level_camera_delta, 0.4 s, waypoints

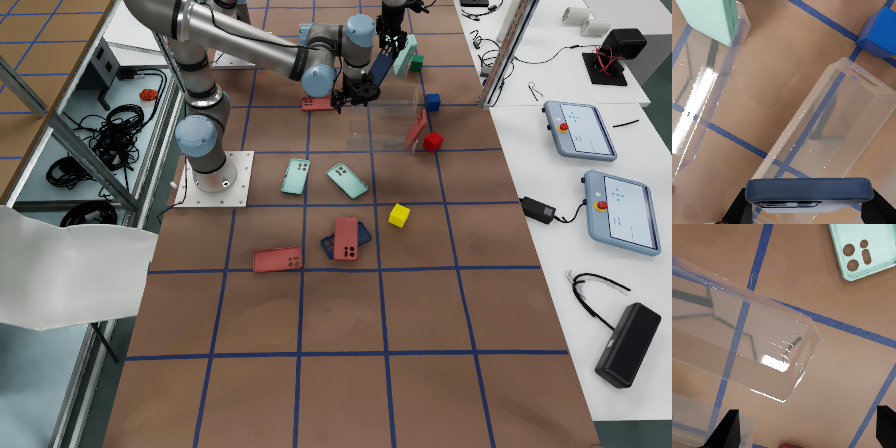R 40 831 921, -5 99 16, -94 1 -35, 88. L 177 785 1157, 1 100 -2, 52 -2 -85, 73. Camera 1006, -1 87 50, 100 1 0

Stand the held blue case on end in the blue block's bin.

R479569363486469493500 L562502459513566462477
